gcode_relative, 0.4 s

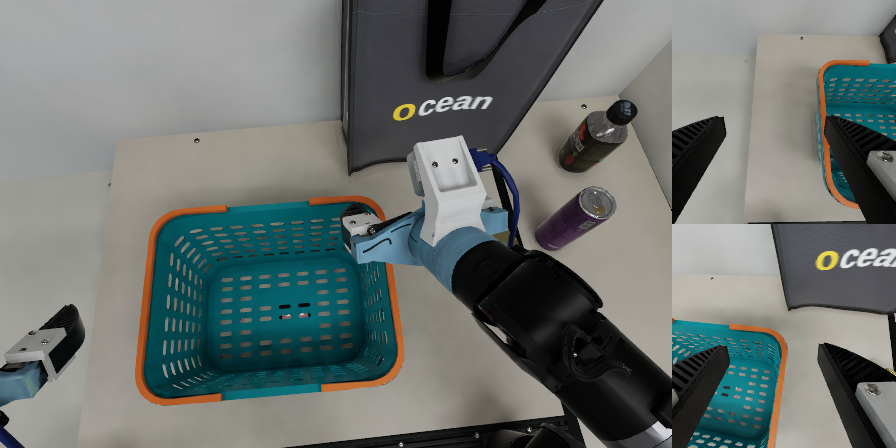R 317 -129 259, 68 18 -71, 15 -98 -11, 86. L 218 291 277, 69 -1 -73, -1 -100 1, 94. Camera 120 -39 699, 38 -3 -92, -11 -99 -1

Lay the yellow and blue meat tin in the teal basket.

T1 G91 G1 X2.5 Y-83.9 Z-55.0 A2.0 B13.6 C-27.2 S85.9
T2 G91 G1 X0.8 Y-0.2 Z-1.8 A0.0 B0.0 C0.0 S95.1
